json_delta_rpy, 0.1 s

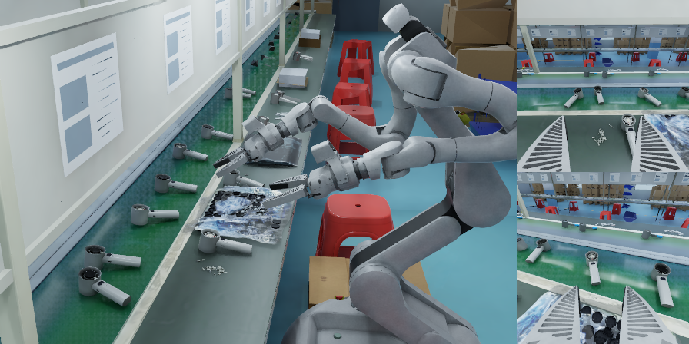R 569 -145 159, 82 26 -51, 31 -95 2, 75. L 344 257 239, 94 0 -35, -1 -100 -1, 119. Camera 157 1777 865, 13 -93 -34, -99 -14 0

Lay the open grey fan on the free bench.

{"right": {"position": {"x": 14.1, "y": 6.8, "z": -4.1}, "rotation": {"roll": -0.2, "pitch": 0.5, "yaw": 1.0}, "grip": 0.57}, "left": {"grip": 0.98}}
